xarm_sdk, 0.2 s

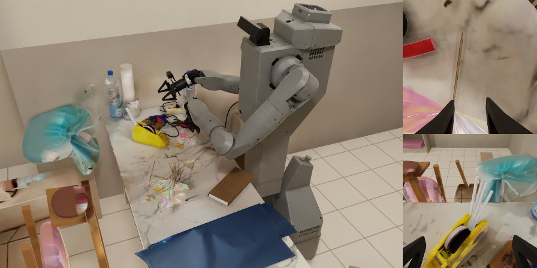R 450 -411 275, 93 -1 -37, -1 -100 1, 89. L 281 -329 43, -17 -16 -97, -67 74 0, 33. Camera 896 1432 1300, -29 -77 -56, -94 35 0
right.set_servo_cartesian([450.3, -410.8, 275.3, 178.6, -68.1, 0.7])
right.set_gripper_position(844)
left.set_servo_cartesian([280.8, -328.7, 42.9, -180.0, -13.4, -138.1])
left.set_gripper_position(309)

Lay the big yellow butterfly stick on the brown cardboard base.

right.set_servo_cartesian([450.5, -411.1, 275.7, 178.9, -68.2, 0.3])
left.set_servo_cartesian([284.6, -345.3, 41.7, -180.0, -7.8, -141.6])
left.set_gripper_position(302)
